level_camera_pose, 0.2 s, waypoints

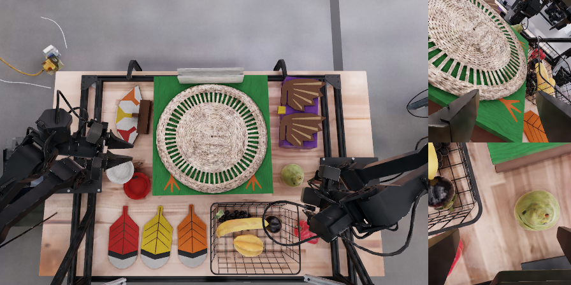R 285 740 -61, -22 97 4, 23 1 97, 79. L -241 702 66, 92 39 -8, 19 -61 -77, 45. Camera 920, 1 99 13, 100 -1 0
R571685235478597504523501597079 L440676266592539492519439423045

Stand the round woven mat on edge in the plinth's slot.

R568684241480598505519499598080 L439678268592538491520433428046
